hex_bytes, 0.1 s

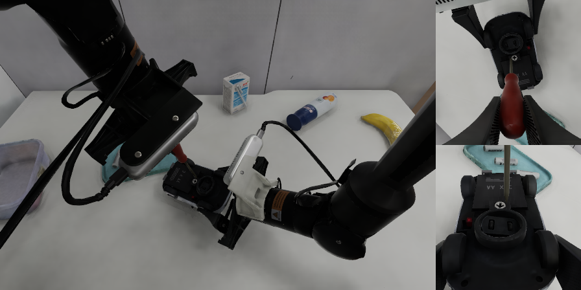R -3 396 232, -73 48 49, 43 -23 87, 80. L -70 255 235, 21 96 16, -62 26 -74, 19. Camera 465, 0 75 66, 100 -1 0

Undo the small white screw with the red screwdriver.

8008008008008008009D57FF801811800800800F03
